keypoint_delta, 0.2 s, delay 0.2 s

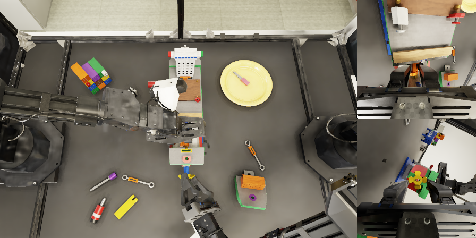R 23 599 29, -43 26 86, -48 -88 3, 45. L 17 601 143, 33 94 5, 94 -33 2, 13. Camera 684, -1 95 32, 100 1 0

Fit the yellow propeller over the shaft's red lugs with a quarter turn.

R506519500460429501513505498 L500500500488504500512496500
